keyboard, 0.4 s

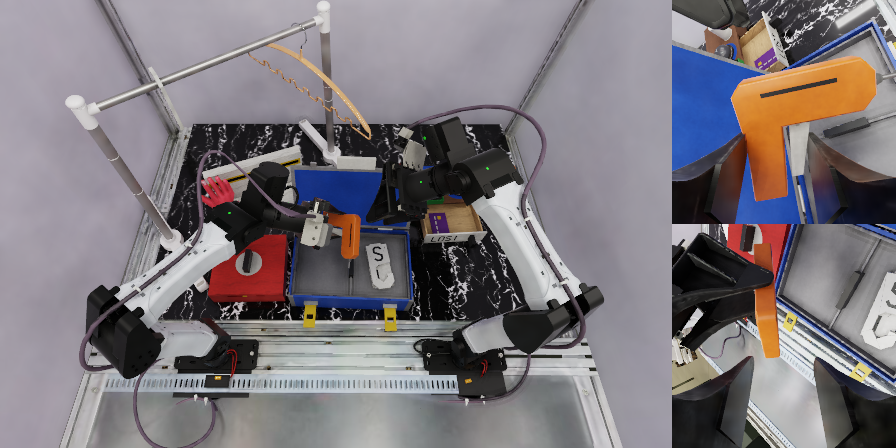R 93 638 390, -67 71 20, 74 62 26, 49. L 6 691 400, 93 36 0, -22 57 -79, 46. Camera 947, 0 86 50, 100 0 0

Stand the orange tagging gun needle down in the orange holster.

R> a4 f8 s2 k1 l1 L> a1 s1 x16
